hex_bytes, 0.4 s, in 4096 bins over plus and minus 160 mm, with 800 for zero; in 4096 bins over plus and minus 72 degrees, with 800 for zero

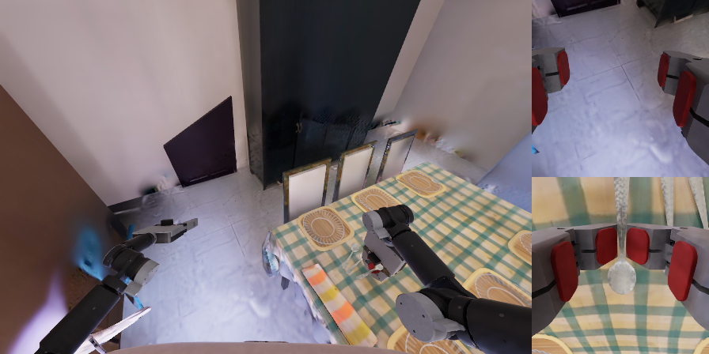R 479 853 336, 15 99 -1, -31 5 95, 9. L -415 769 539, -1 68 73, 100 0 2, 106. Base. Camera 902, 0 65 76, 100 0 0

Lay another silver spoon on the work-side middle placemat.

7537868167E17EA783EAD8007FB7FD800800800000800800801
